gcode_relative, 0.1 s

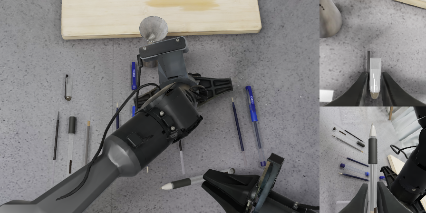R 232 -106 112, 51 81 -28, 67 -17 72, 10. L 416 -88 15, 48 -21 -85, 11 -95 29, 14. Camera 154 5 718, 30 -6 -95, -2 -100 6

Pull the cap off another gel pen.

T1 G91 G1 X0.8 Y0.0 Z1.4 A-0.1 B0.2 C-0.1 S0.0
T2 G91 G1 X0.0 Y-0.3 Z-0.3 A-0.1 B-0.3 C-0.2 S0.0
